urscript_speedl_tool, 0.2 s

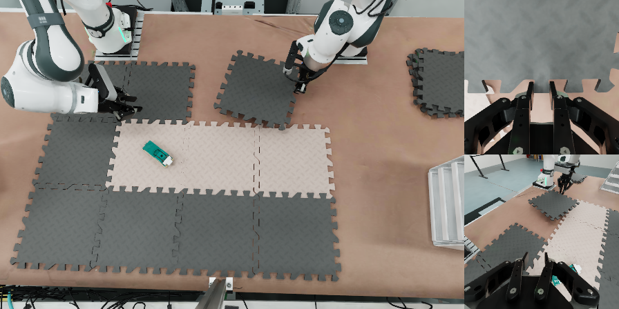R -332 826 462, 56 76 33, 50 1 -86, 42. L 249 949 597, -12 99 3, 31 1 95, 25. Camera 1041, -1 95 32, 100 1 0

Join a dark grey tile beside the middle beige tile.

speedl(in_tool([0.000, 0.000, 0.000, 0.00, 0.00, 0.00]), a=5) # right
rq_move(132) # right
speedl(in_tool([0.133, 0.050, 0.016, 0.03, -0.02, -0.28]), a=5) # left
rq_move(254) # left
